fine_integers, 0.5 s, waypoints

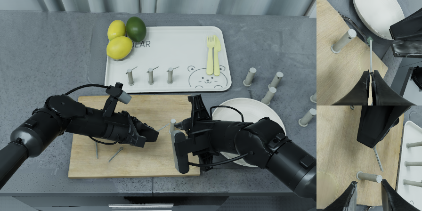R 285 -30 120, 42 51 -75, 78 21 58, 25. L 282 36 105, 8 -82 -56, -62 -49 61, 2. Camera 5 11 705, 51 2 -86, 3 -100 -1
28500,-2985,11994,15940,23932,10834,2498,28180,3594,10527,21011,-6856,4725,160

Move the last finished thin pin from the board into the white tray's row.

28510,-3440,8363,22018,22872,11705,2578,28347,5181,8344,22394,-9703,7200,0
